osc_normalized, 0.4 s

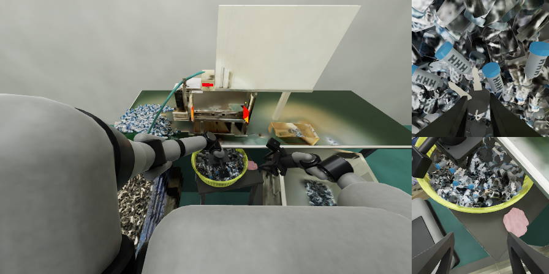R 419 -197 55, 37 59 -72, 84 -54 -1, 56. L 487 -2 -79, 7 1 -100, -20 98 0, 22. Base. Camera 64 58 588, 69 1 -72, 1 -100 0

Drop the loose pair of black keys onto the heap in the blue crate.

[0.000, 0.000, 0.000, 0.000, 0.000, 0.000, -0.23, -0.084, 0.030, 0.485, -0.142, 0.028, 0.382, 1.00, 0.000, 0.000, 0.000]
